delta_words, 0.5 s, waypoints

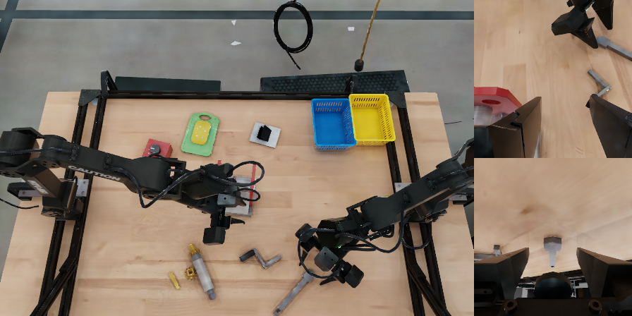R 183 1004 138, -45 77 -46, 72 0 -70, 62. L 3 876 253, 70 71 -8, -11 0 -99, 37. Camera 1028, -1 91 41, 100 1 0

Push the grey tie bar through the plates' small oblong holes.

R left 5 down 10 near 5 tipaway 0 open 1 L right 0 tipaway 0 close 4
